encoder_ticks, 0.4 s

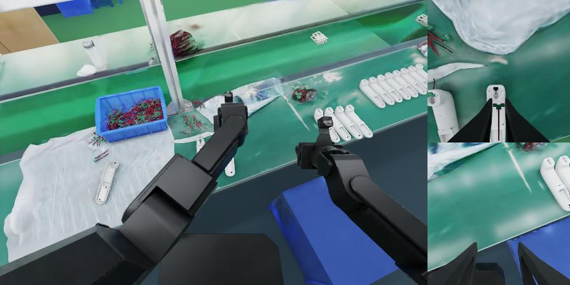R joints 0 34 33 -107 -30 -36 45, 493 -252 107, 66 -1 -75, 0 -100 1, 48. L joints 25 11 -35 65 7 38 -74, 575 -22 70, 27 -2 -96, 4 -100 3, 15. Torso joints 20. Base. Camera 220 25 626, 50 1 -87, 0 -100 -1
2046,2436,2418,836,1710,1638,2566,48,2331,2170,1651,2786,2130,2485,1201,15,20,0,0,2048

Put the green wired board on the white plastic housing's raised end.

2046,2436,2418,836,1710,1638,2566,49,2349,2170,1613,2755,2177,2511,1221,9,20,0,0,2048
